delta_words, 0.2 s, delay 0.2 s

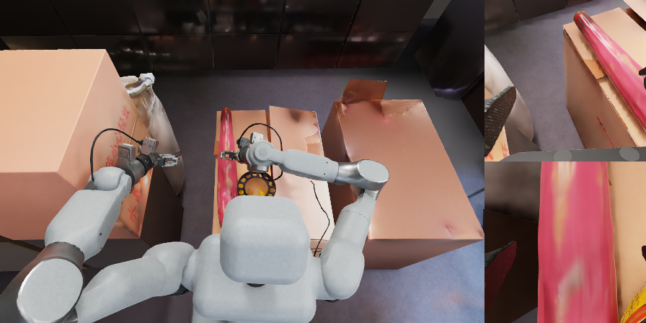R -34 1004 600, -35 85 40, 93 38 2, 100. L -259 819 533, 28 60 75, 95 -3 -32, 100. Camera 1861, 1 86 51, 100 -1 0

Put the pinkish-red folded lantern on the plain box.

R left 19 down 44 away 20 tipaway 0
